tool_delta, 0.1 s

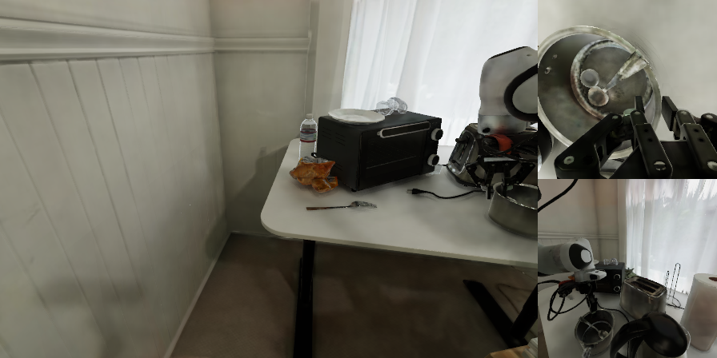R 595 346 600, 22 97 -11, -88 25 41, 27. Camera 416, 0 45 89, 100 1 0

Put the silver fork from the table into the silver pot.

R501500498500500500506
